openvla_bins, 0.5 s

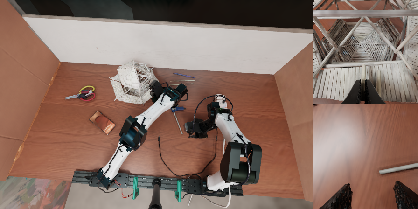R 183 160 836, -58 43 69, -18 -90 40, 45. L -29 -62 871, -59 -30 75, 70 -65 29, 3. Camera 914, 0 -40 -92

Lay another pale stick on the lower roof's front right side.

128 128 128 128 128 128 122 128 128 130 127 127 128 49
